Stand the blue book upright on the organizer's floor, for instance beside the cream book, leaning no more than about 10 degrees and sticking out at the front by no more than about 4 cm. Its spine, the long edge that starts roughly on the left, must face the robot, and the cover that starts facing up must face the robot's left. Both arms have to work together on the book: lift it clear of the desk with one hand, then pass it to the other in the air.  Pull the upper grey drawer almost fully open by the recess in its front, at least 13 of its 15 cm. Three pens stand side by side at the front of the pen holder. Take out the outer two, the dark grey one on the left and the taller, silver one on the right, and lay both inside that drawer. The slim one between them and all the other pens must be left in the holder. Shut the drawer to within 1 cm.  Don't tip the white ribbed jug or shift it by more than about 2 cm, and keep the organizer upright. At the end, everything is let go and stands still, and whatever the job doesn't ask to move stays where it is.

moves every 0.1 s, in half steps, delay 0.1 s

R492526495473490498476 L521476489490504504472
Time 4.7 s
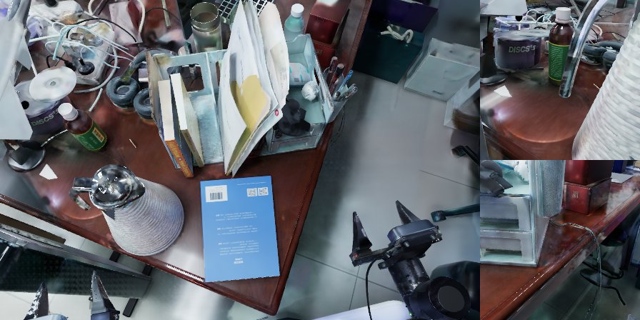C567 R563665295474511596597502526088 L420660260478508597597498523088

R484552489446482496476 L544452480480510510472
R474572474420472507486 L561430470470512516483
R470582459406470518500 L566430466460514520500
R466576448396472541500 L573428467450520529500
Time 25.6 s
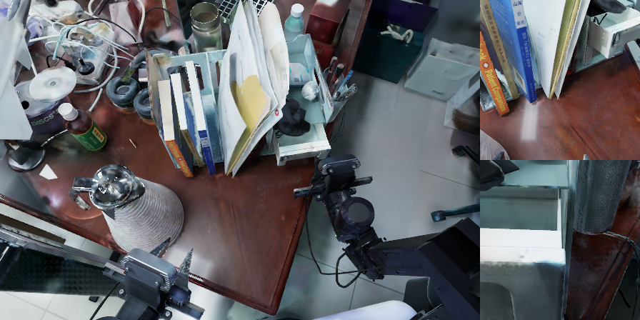C567 R542678327483518597598500518020 L470648273536533587592502461041

R513504422483504496490
R514504423483502496490
R510502440486502497490
R508502455491502496490
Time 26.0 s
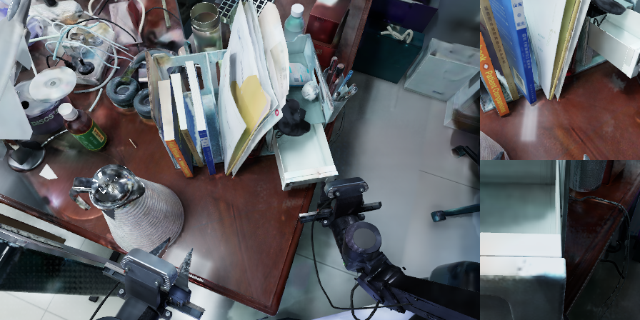C567 R544678313484528595599501517020 L470648273536533587592502461041

R505502478
R502500492
hold
hold
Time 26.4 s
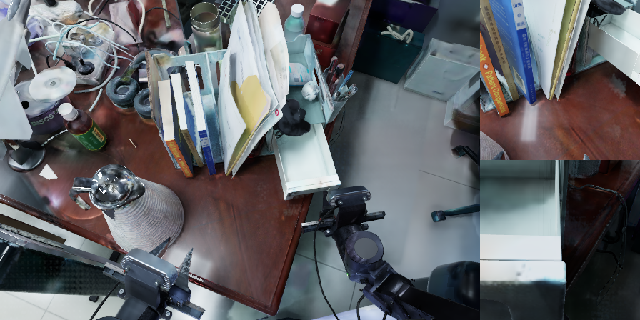C567 R544678310484530594599501516020 L470648273536533587592502461041

hold
hold
R502500499499500498517
R502500499499500498517
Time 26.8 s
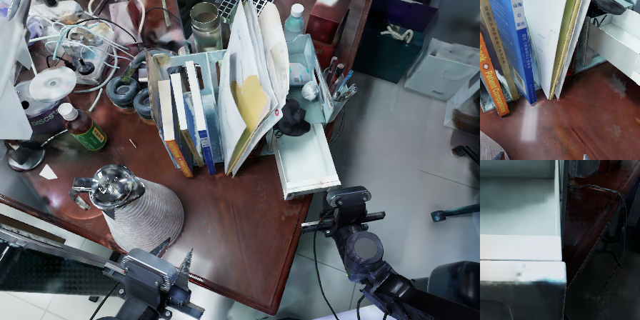C567 R544679310485530594599500516021 L470648273536533587592502461041

R502498492497500499514
R501496486496498500500
R507486472490500499500
R512480462487500498500
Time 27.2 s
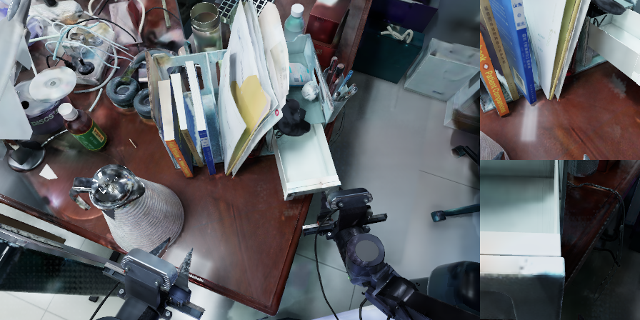C567 R545676306485533593599499516035 L470648273536533587592502461041

R519452470493500497484
R525428480500500496484
R520406518506498494490
R516400549509496492500
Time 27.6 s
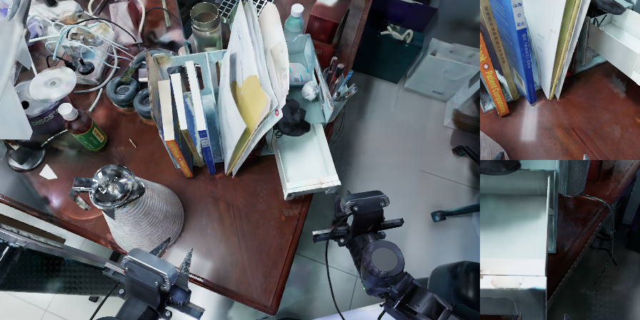C567 R549662305486531594599499515020 L470648273536533587592502461041

R501414582510494494500
R488428599511492495500
R479446611511492498500
R477450615513492499500
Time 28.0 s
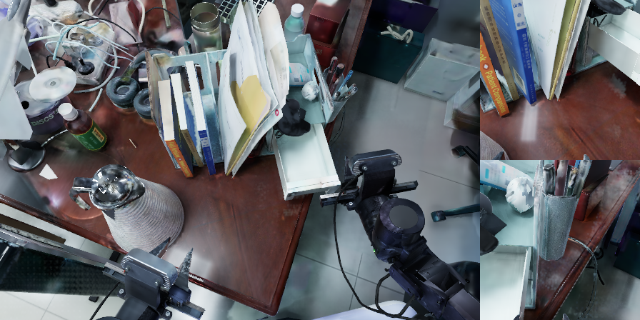C567 R549650323487528595599493516020 L470648273536533587592502461041

R477460603512494500500
R480468590510494501500
R486476551508494502500
R493484519507496503500
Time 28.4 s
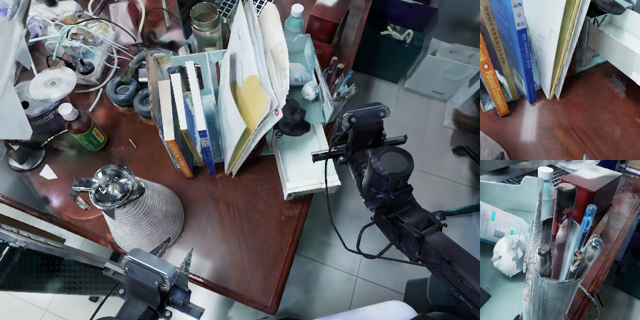C567 R546646339486524596598492517020 L470648273536533587592502461041

R495488503504496502500
R495490503
R495490503
R496492500
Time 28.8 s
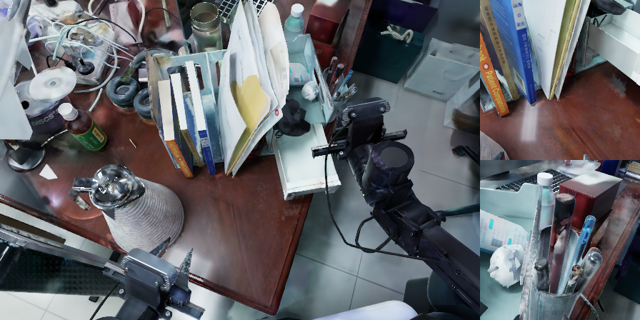C567 R546646340485523596598492517020 L470648273536533587592502461041

R497494499
R498496501
R500496500
hold
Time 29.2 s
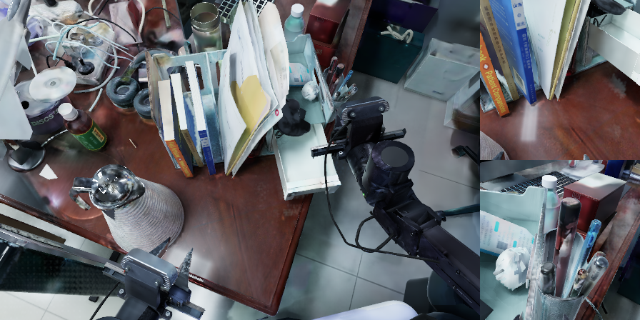C567 R545645340484523596598492519020 L470648273536533587592502461041

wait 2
R499500510
R498504520
R497508533501500502500
R495510538
